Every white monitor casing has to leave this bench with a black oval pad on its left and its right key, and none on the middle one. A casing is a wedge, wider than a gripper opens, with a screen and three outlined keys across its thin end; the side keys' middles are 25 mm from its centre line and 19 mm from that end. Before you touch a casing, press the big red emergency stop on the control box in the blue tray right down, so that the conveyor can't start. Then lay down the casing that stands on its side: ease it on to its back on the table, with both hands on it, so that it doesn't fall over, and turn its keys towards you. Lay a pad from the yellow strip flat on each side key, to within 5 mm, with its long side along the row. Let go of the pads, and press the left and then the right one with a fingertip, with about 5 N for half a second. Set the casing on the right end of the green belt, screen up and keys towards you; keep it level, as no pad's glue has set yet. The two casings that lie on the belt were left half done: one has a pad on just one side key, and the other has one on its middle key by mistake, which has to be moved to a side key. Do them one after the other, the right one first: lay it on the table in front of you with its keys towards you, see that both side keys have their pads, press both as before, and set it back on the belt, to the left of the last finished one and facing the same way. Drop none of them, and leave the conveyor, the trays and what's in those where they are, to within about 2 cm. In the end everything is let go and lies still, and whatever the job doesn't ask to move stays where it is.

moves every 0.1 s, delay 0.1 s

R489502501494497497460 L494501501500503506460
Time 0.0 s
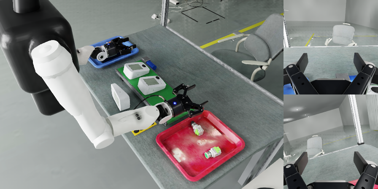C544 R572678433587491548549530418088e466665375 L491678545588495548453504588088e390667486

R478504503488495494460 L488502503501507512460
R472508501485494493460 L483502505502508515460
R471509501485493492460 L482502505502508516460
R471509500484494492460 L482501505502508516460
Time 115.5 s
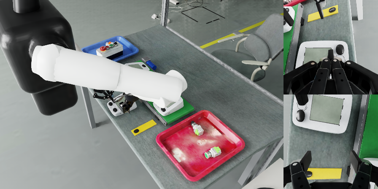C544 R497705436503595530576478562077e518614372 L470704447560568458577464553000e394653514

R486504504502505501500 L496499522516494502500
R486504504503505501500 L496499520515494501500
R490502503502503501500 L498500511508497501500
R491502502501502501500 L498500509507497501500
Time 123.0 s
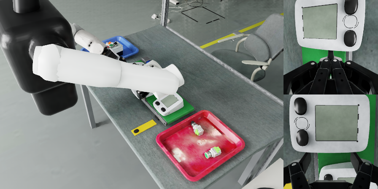C544 R519705457507594534583475549078e516616383 L499701479559581507569446548000e416647512

R519497519503499501500 L528495504
R515501516 L523498501e512500491
R512503515 L520502500e510501490
R508504514 L516503498
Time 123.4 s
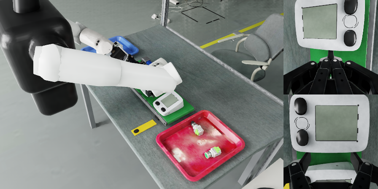C544 R528705462507593536583475549078e515617387 L509701484559580507569445547000e421645511

R502504510 L509503495
R498504506 L505503492
R496504504 L503503490
R495503504 L502502491
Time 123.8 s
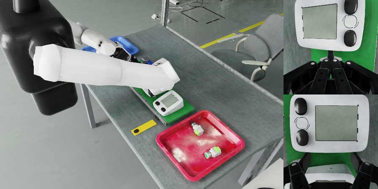C544 R531708463507593536583474549078e514619390 L511704486559580507569445548000e423645509

R496502503 L501501493
R497501502 L500500494
R499500501 L499500496
R500500500 L499500497
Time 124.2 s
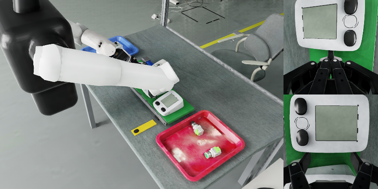C544 R530709463507593536583475550078e514619390 L511705485559580506569445548000e423646509

R502500498 L498500499
R504500495 L497500501
R505500494 L497500503
R503500495 L498500502
